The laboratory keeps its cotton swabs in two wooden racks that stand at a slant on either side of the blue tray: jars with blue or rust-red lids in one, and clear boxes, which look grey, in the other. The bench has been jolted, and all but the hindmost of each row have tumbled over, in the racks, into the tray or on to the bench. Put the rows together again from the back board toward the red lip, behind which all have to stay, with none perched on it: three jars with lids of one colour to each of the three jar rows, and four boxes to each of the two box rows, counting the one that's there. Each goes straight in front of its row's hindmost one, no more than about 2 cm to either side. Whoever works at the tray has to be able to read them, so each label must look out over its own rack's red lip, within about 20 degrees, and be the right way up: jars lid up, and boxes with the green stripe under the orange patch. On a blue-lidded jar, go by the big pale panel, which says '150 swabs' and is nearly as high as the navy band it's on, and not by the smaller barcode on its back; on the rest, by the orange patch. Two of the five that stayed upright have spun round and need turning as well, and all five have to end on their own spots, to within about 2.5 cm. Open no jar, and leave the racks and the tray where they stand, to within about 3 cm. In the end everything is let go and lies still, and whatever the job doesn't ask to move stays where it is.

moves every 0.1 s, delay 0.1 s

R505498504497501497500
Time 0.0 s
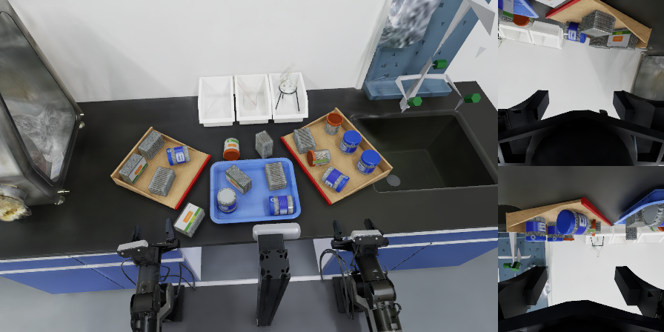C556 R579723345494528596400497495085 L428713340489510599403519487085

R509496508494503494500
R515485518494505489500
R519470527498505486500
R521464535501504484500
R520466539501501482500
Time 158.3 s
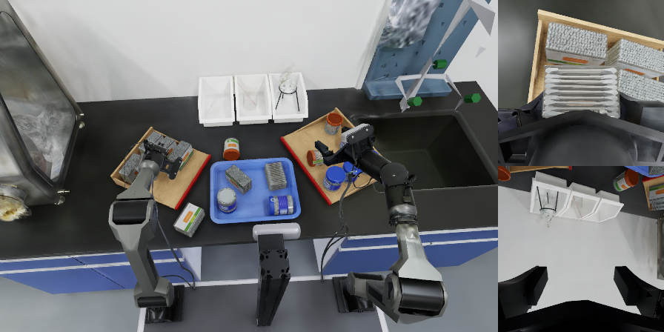C556 R559674390453533582413502450084 L409735405462587532535482592068

L494495493483510511490
L492494493488506509490
L490494492492503508490
L488493492495501507490
L487493492496500507490
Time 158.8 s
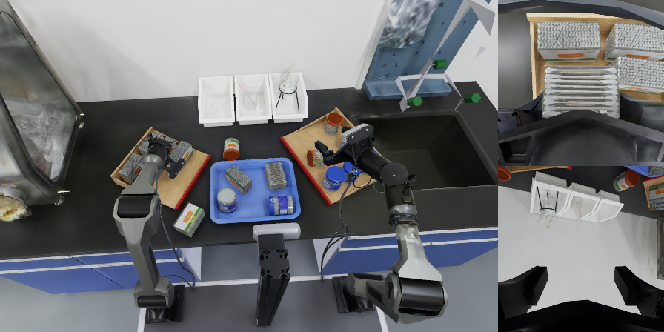C556 R559674390453533582413502450084 L411735405462589526544493589068

L487493492496500507490
L487493492496499507490
L488493494497500507490
L491494496498500505490
L495496498500500503490
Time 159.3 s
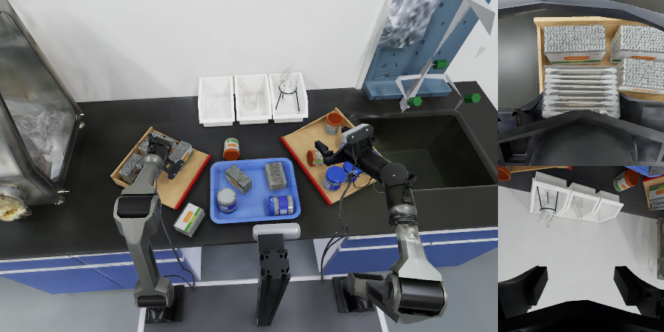C556 R559674390453533582413502450084 L408735404458588522544499590068

L497497499
L499497500
L499498499
hold
hold
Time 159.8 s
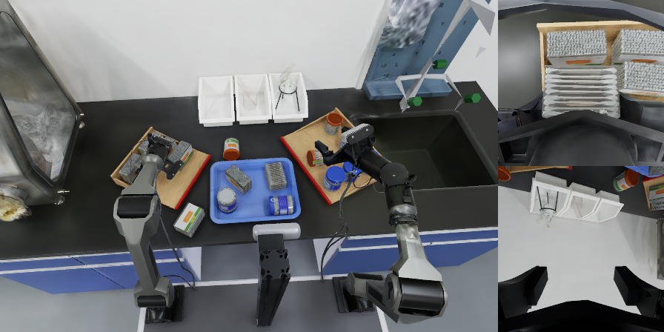C556 R559674390453533582413502450084 L408734404457587523545499589068

hold
hold
hold
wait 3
L500508501
L500516501
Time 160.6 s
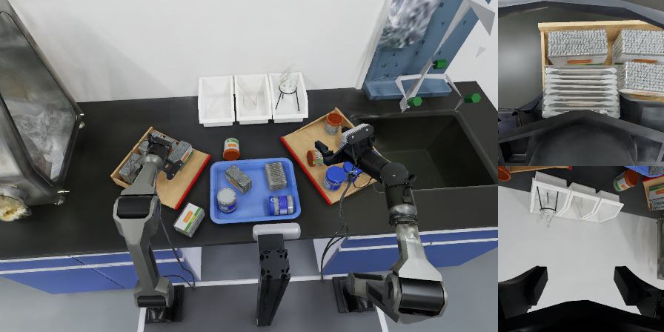C556 R559674390453533582413502450084 L408734403457587522544499590068

L500521502
L501524503
L501524503
L501522503
L501519503
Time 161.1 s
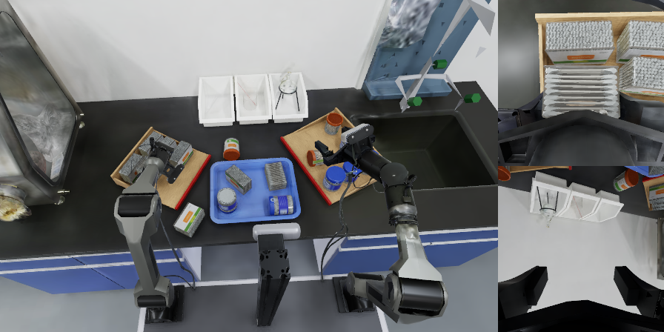C556 R559674390453533582413502450084 L408741403456587523544498590068

L501516503
L501512502
L501509501
L501507501
L501506501
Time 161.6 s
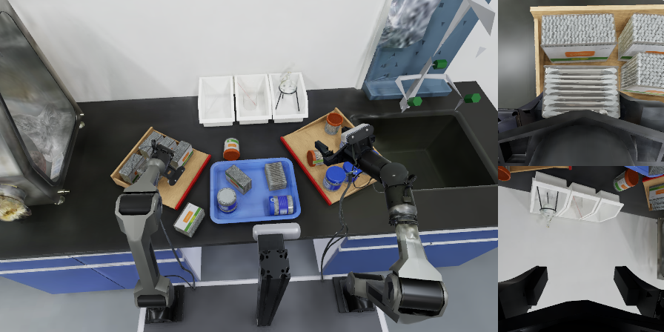C556 R559674390453533582413502450084 L407743403456587523544498590068

L501506501499500500517
L501506501499500500517
L501505501499500500512
L502503501
L502502501
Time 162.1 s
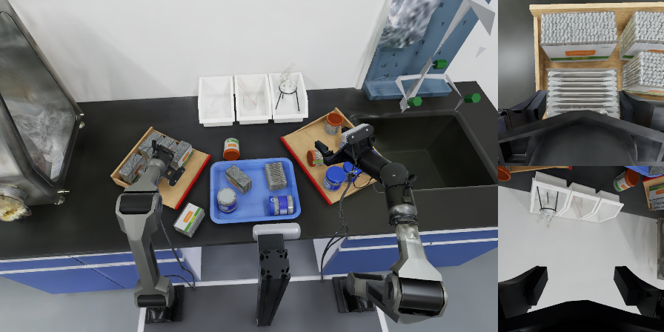C556 R559674390453533582413502450084 L407745403456587522544499590084

L502500501
L502499501
hold
hold
hold
L504493497
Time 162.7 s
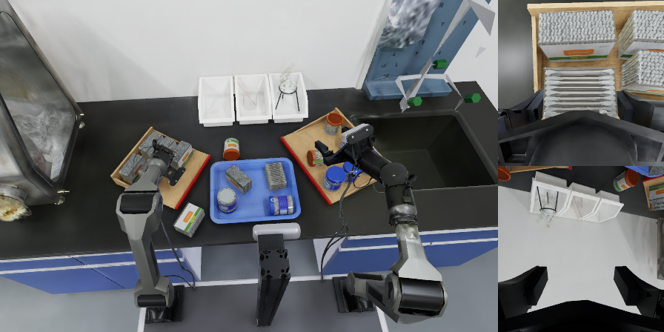C556 R559674390453533582413502450084 L408745404456587523544499590084

L508485495
L512472492501499498500
L514461489502497497500
L510459491505493493488
L505463493507489490488
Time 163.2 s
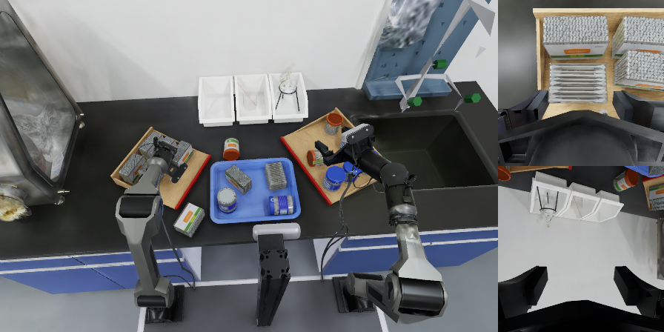C556 R559674390453533582413502450084 L412735402458587524542495591079

L499474495508487487494
L495481497508485486500
L490486496508483485500
L490488496508481483500
L491489495508481482500
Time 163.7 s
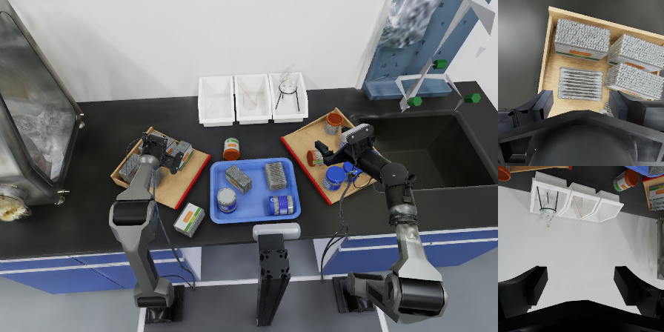C556 R559674390453533582413502450084 L411728401468591526521480596073

L492491495507480482500
L493492495507480481500
L494493495507480481500
L495493495507480480500
L496493496507480480500
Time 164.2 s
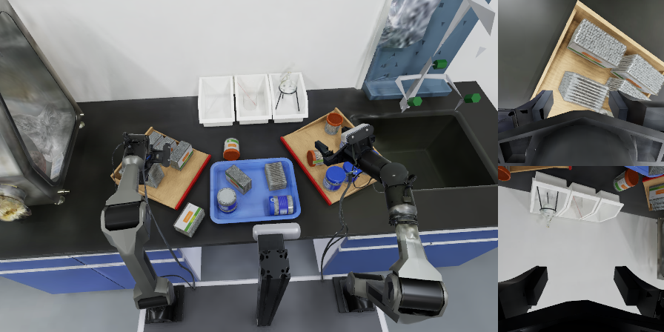C556 R559674390453533582413502450084 L407726399481594527489471595073

L497492496507480480500
L498491497508480480500
L498490498508480479500
L498491498508480479500
L498491498508480479500
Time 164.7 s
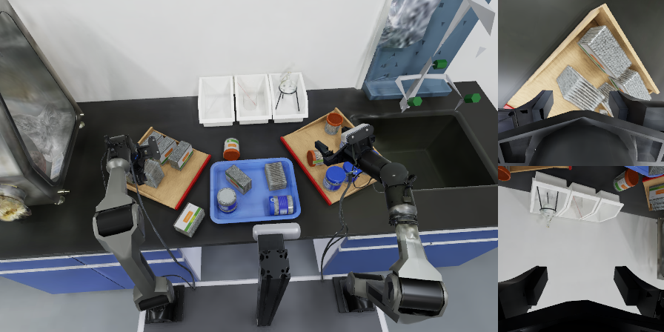C556 R559674390453533582413502450084 L404723397494595531458469585073

L499491499508480479500
L499491500508480478500
L500491500508480478500
L500493499507480477500
L501495499506480477500
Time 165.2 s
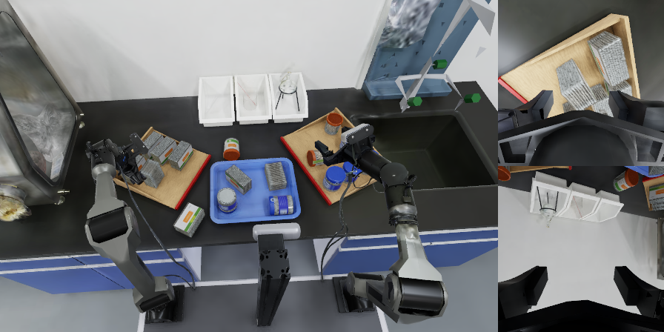C556 R559674390453533582413502450084 L401721394506592537431477569073

L502501499505480476500
L504505498504480476500
L506508502504484480500
L507508507504488485500
L506507510504491489500
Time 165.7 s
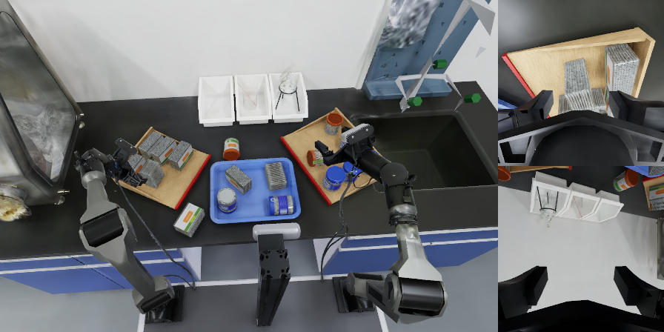C556 R559674390453533582413502450084 L400725391517590541415492552073

L506507510504493491500
L506508510503493491500
L506508510503493491500
L507508510503493491500
L507508509503494491500
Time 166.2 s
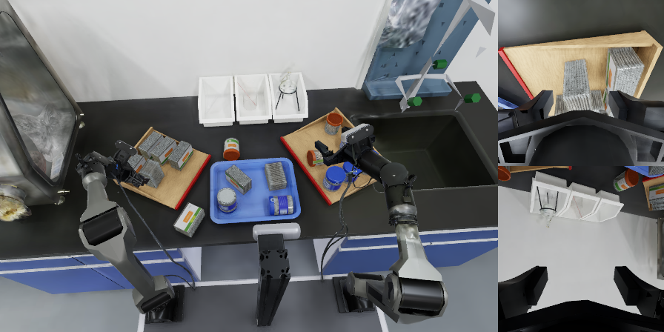C556 R559674390453533582413502450084 L400728392518589542413495549073

L507505508503495492500
L506502508503495493500
L506500508504496493500
L506499507504496493500
L506499507503496494500
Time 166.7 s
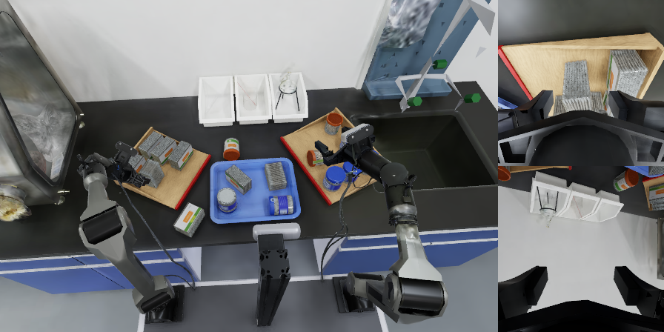C556 R559674390453533582413502450084 L401729393519589542412497547073

L505499507503497494500
L504499506503497495500
L503499504502498496500
L502499502
hold
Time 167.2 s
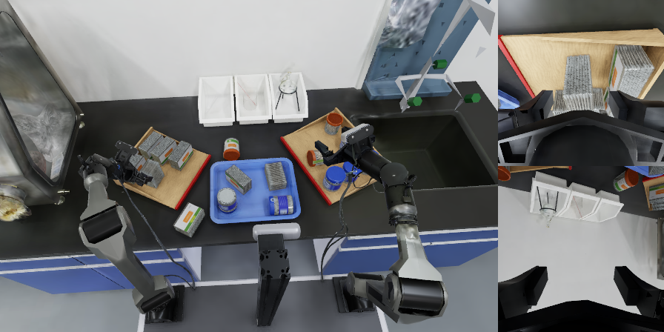C556 R559674390453533582413502450084 L403729395522586545410500544073

hold
hold
hold
L502501500500497500500
L504503501500495500500
L505509504501494500500
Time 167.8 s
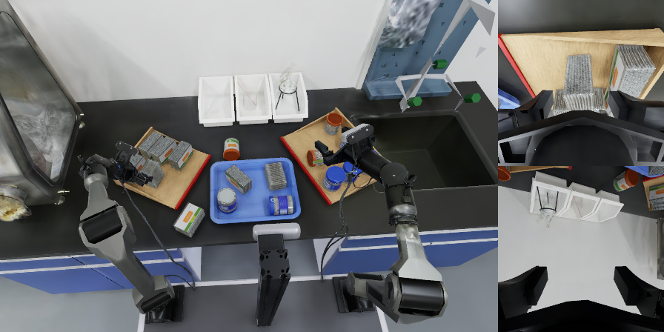C556 R559674390453533582413502450084 L402731394521587545409500542073

L507512509501495500500
L509515512501497500500
L509518514
L508519512
L506517511
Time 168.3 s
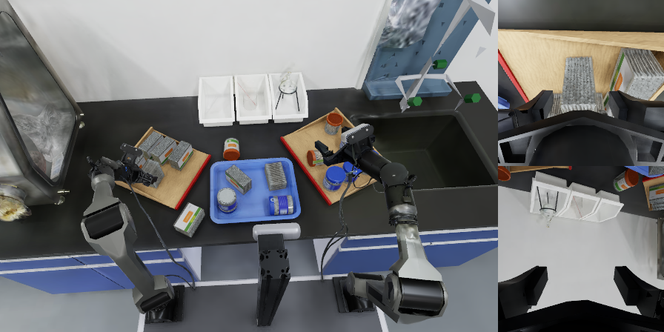C556 R559674390453533582413502450084 L404737398519586547408500538073

L505512509
L505509507
L504504505
L503501503
L503499502
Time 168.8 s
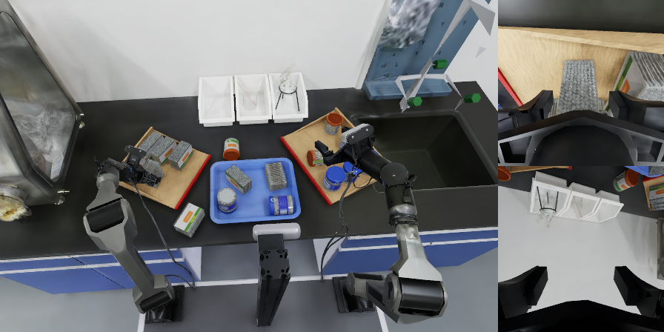C556 R559674390453533582413502450084 L405742400519586547407501537073

L503498502
L503498502
L503498502
L502498501501501501460
L501498501501501501460
L500499501500501501471
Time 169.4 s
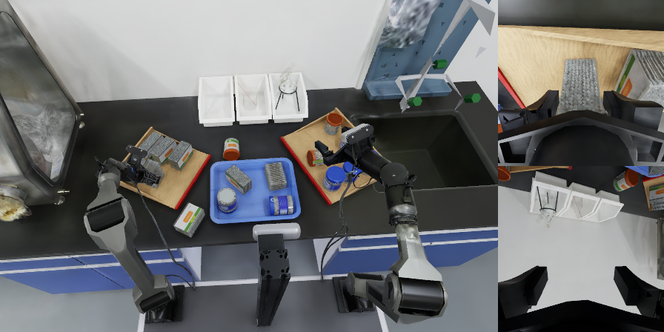C556 R559674390453533582413502450084 L406742401519586547407501538051

L500499500500500501484
L500499500500500501484
L500499500500500501484
hold
hold
hold
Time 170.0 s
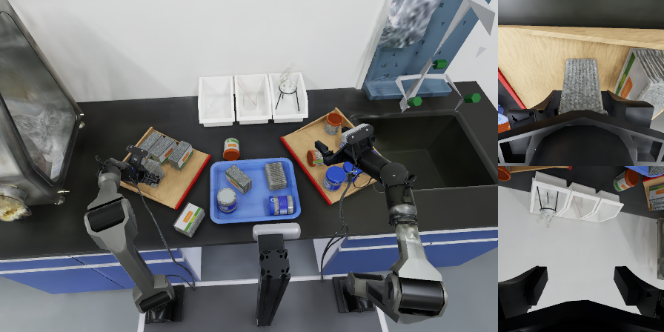C556 R559674390453533582413502450084 L406742401519586547408500538045

hold
L499490500
L500481499
L501472499500497496490
L502466499500493493490
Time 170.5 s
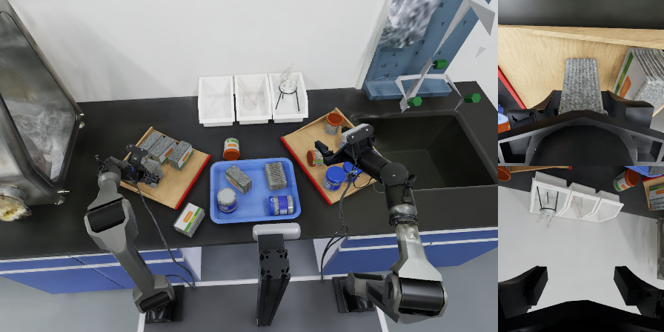C556 R559674390453533582413502450084 L406739401519587546407500537045

L503474499499488489490
L502484498497484486490
L502492498497482484490
L503494498497481483490
L502495499497480482490
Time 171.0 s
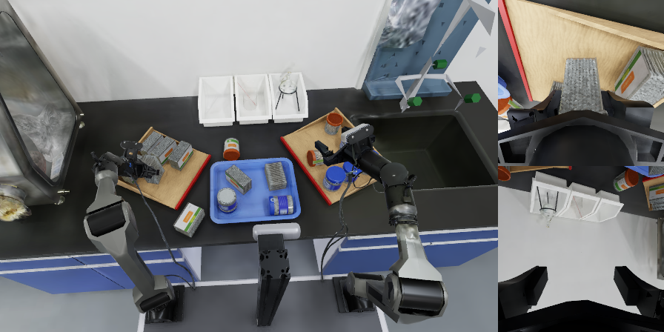C556 R559674390453533582413502450084 L408734400523585547403515519045

L503497498496480481490
L503498498496480481490
L503498498496480480490
L503498498496480480490
L503498498496480480490
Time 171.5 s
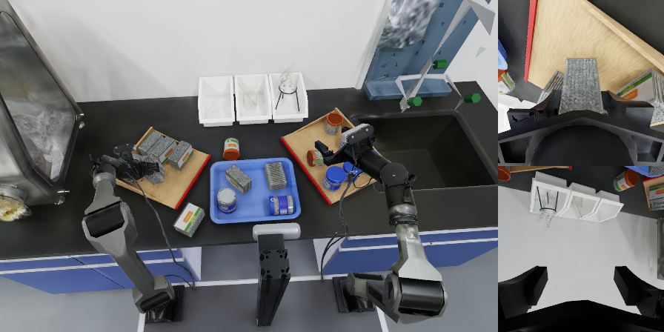C556 R559674390453533582413502450084 L409734400527583550406534494045

L503498498496481480490
L503497499496481480490
L502497500495481480490
L502497500495481480490
L503497499495481480490
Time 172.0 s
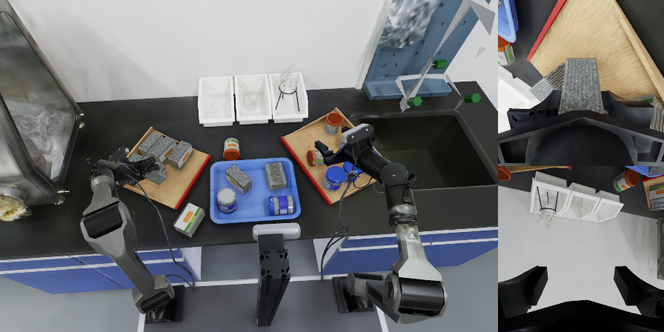C556 R559674390453533582413502450084 L410734400531579553421553468045

L503499499495481480490
L502498500495481479490
L501497500495481479490
L500497500495481479490
L500497501495481479490
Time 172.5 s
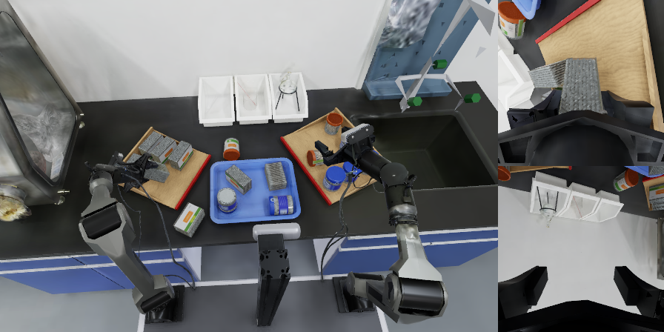C556 R559674390453533582413502450084 L411734399535575556449566444045

L501497501495481479490
L501498501494482479490
L501498501496487484490
L501498500498493489490
L501499500500497493490
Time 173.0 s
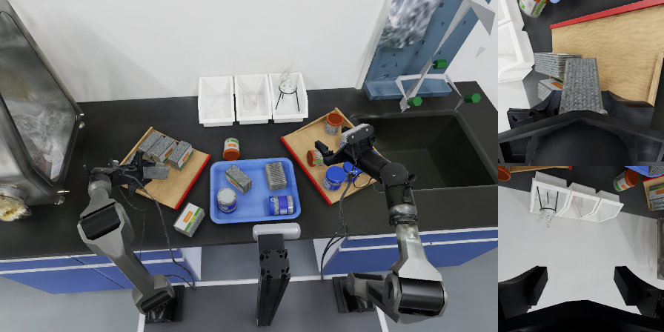C556 R559674390453533582413502450084 L411734400536572560474569432045

L501499500500499495490
L502499499500499495490
L502499500500499495490
L502499499500500496490
L503500499500501497490
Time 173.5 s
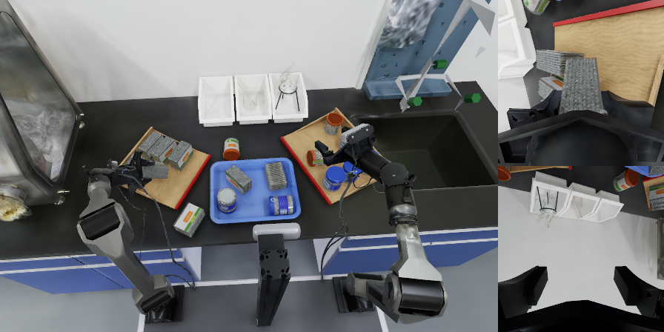C556 R559674390453533582413502450084 L410734400536571561477570432045

L503500499
L502500499
hold
hold
hold
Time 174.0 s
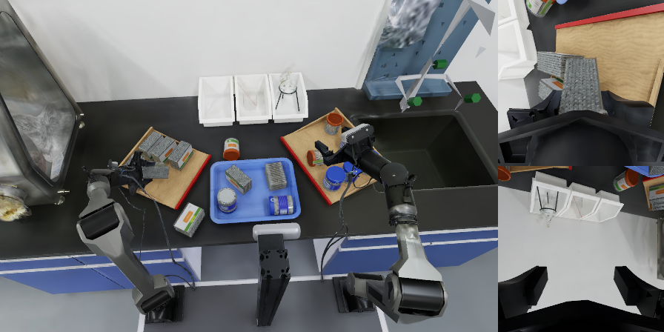C556 R559674390453533582413502450084 L411734400538570560478570432045

hold
L500499500499497497490
L500499500498494493490
L500499500496490489490
L500500500495487486490
L499500501494485484490
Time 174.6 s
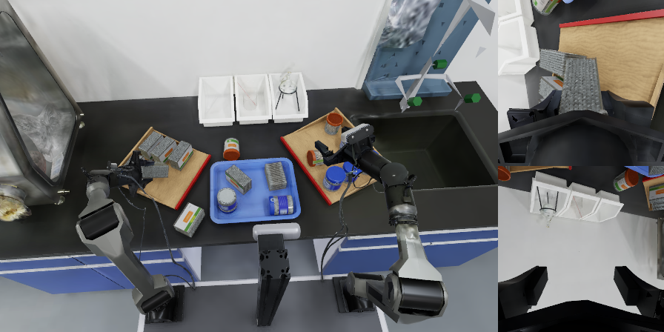C556 R559674390453533582413502450084 L411733400539568562487570430045

L499500501493484483490
L499500501493483482490
L499500500493483481490
L498500501493484481490
L497500501494484481490
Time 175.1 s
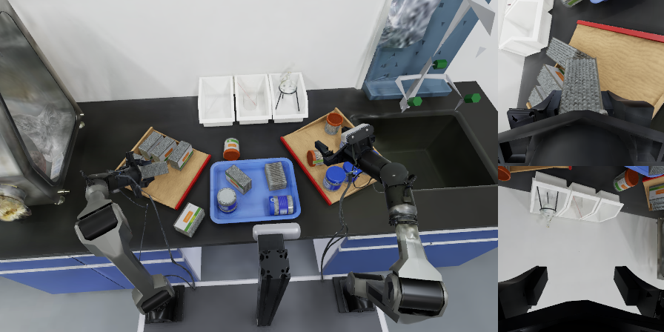C556 R559674390453533582413502450084 L410733400540564566518564426045

L498500501494484481490
L499499500493484481490
L499499501493485480490
L498499501493485480490
L497499501494485480490
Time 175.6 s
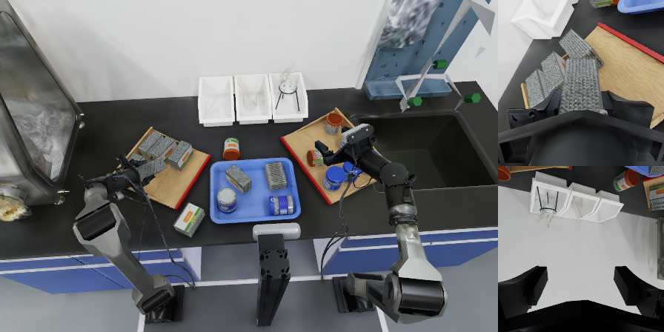C556 R559674390453533582413502450084 L409733401539560570549551429045

L498499500494485480490
L499499500494485479490
L498499501494485479490
L498499501494485479490
L497498501494486479490
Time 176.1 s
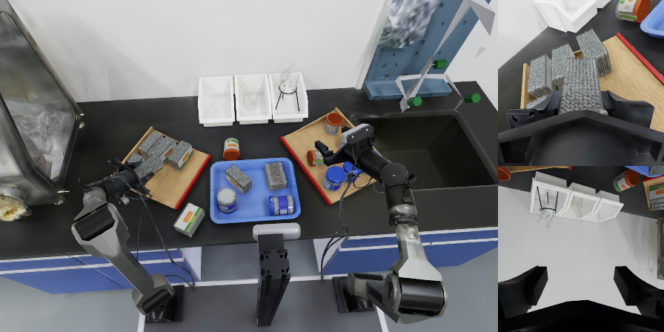C556 R559674390453533582413502450084 L407733401537555575574531440045

L497498501494486479490
L497499501494487479490
L498499500495488481490
L499499500496490483490
L501498500497494488490
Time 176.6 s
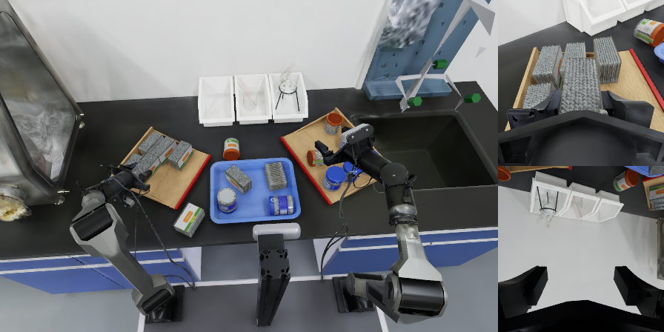C556 R559674390453533582413502450084 L404733402535552578589509455045

L503498500498497492490
L504499499499499494490
L504498499500500496490
L504498499500500496490
L504498499500500496490
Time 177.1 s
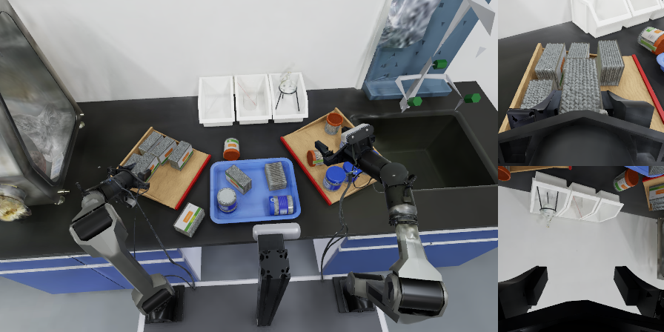C556 R559674390453533582413502450084 L403733402534551579591503459045

L504498499500501497490
L504498499
L504498500
L503499500
hold
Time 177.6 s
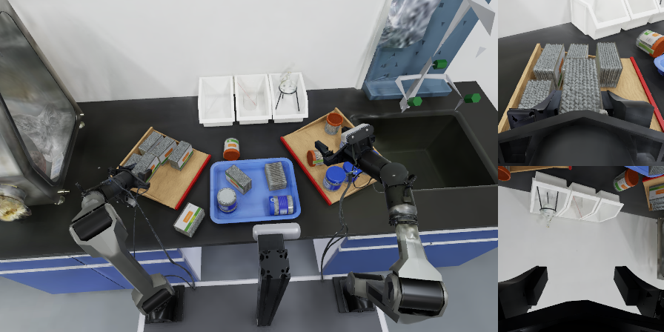C556 R559674390453533582413502450084 L404732402535550579591500459045

hold
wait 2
R494504506495498501500 L498509501
R487507511491496502500 L497518502
R479516517485495502500 L496522502501500500490
R475524519481495502500 L495522502
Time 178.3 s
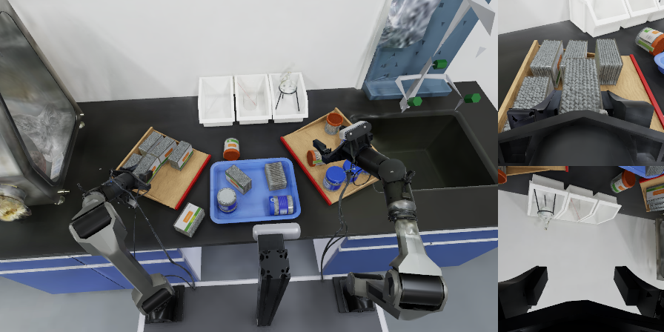C556 R557675392451536580414498449084 L404736402536550579591499458045

R475532517479497501500 L495518502
R478536514479498500500 L496514502
R485528509484500499500 L497509501
R486528508485501498500 L498505501
R485530508484501497500 L498504502
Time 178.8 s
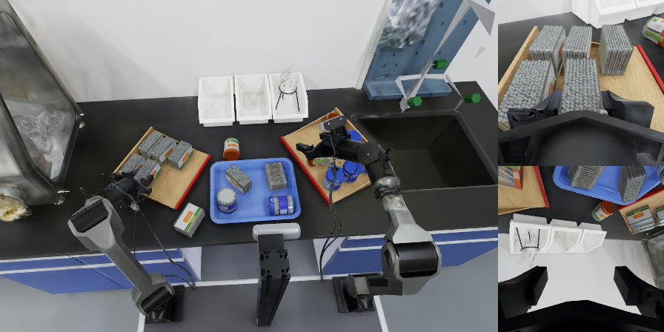C556 R546689397448558563417483447084 L402744403536550579591498460045

R488526507486502497500 L499502502502501501490
R488529507486503495500
R487530508486504494500
R489526508488504494500
R489527508489505493500
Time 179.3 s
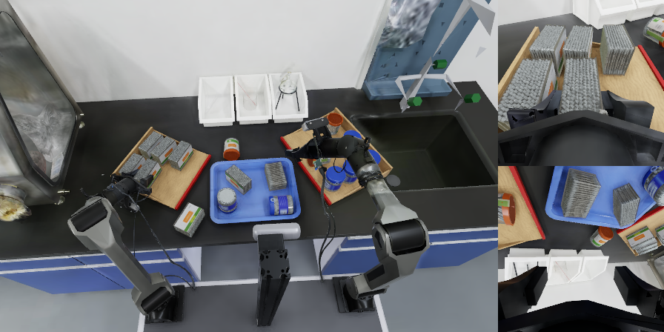C556 R540703399453573550415476454084 L402744403536549580591499459045

R489527510489506491500
R490524510491506491500
R490524512492507490500 L499501500500501501514
R489525513493508489500 L499501500500501501510
R491523514495508488500 L500501499500500501506
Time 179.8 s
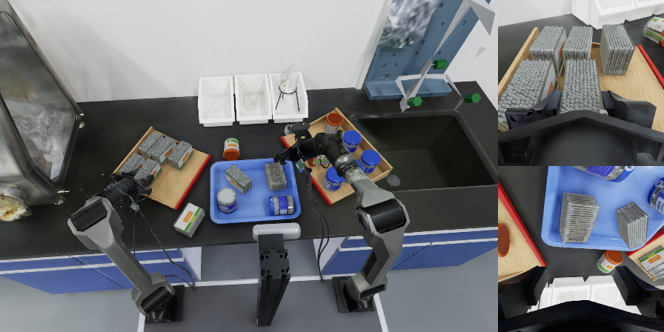C556 R533718402464586537409478464084 L402744403536549580591499459051

R491524513496509487500
R492524513497509486500
R494520513499509487500
R495521513501508487500 L496494492
R495521513502508486500 L493490484
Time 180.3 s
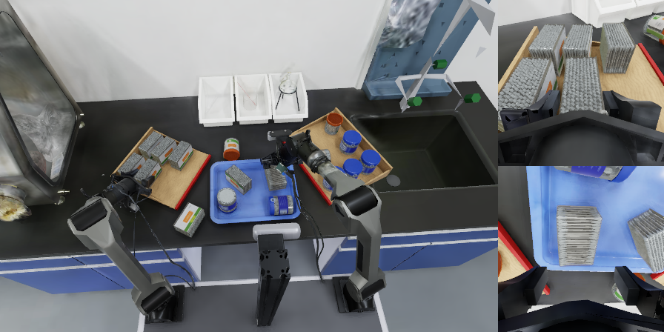C556 R525734405482594530403489477084 L402745403536549579591500459055

R500508511504506489500 L490482476501501502500
R505495508505503492500 L492478473502503503500
R509484507506501495500 L496480476502504503500
R510479508506500496500 L503481484503506506530
R510480507506499496500 L508482490504507508530
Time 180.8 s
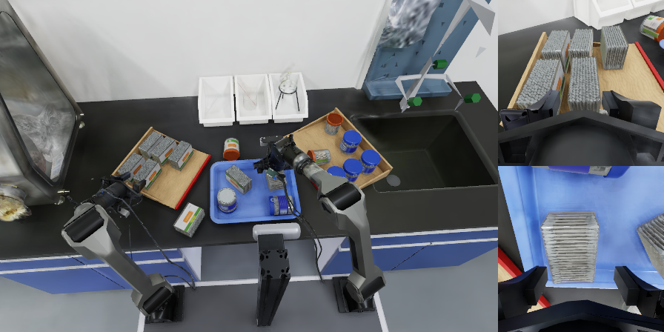C556 R522743406492596528401496483084 L396737394534549580590507458068

R511481507506499496500 L511483493504508509517
R509483506505499497500 L509488495503506507500
R507486504504500498500 L509492497503505506500
R505492503 L510494499502505506500
R503497502 L510494500502505506500
